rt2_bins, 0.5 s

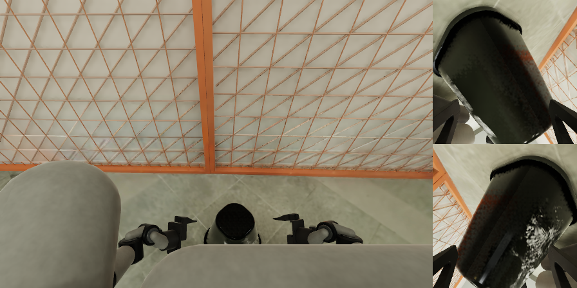R 361 -153 176, 40 64 -66, -85 -1 -52, 89. L 352 152 175, 39 -65 -65, 86 0 52, 88. Base. Camera 65 60 965, 68 1 -73, 0 -100 -1

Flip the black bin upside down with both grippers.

0 127 127 128 129 128 128 0 132 136 129 129 128 133 0 128 128 128
